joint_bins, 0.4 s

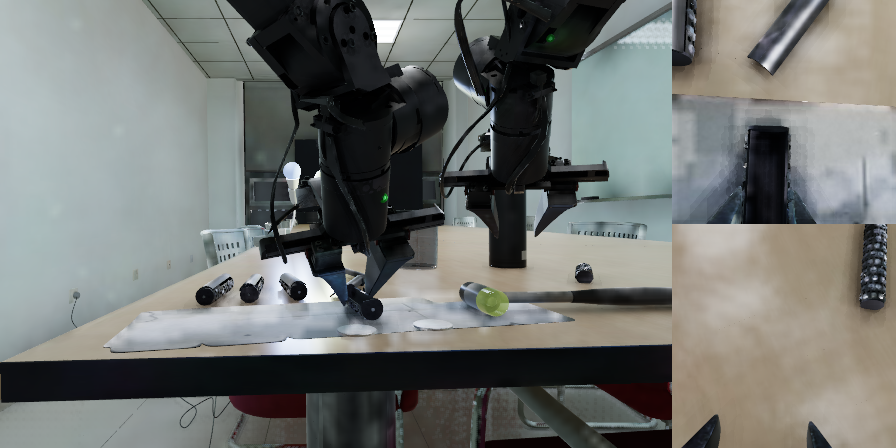R joints 18 110 80 -23 25 29, 486 -224 81, 63 -23 -74, -35 -94 0, 39. L joints -49 125 90 -29 -26 -57, 387 -23 19, 58 -1 -82, 22 -96 16, 20. Camera -46 -13 97, 100 2 -2, 2 -100 -1

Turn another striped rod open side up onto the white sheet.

128 128 128 129 128 127 109 128 129 130 125 126 128 105
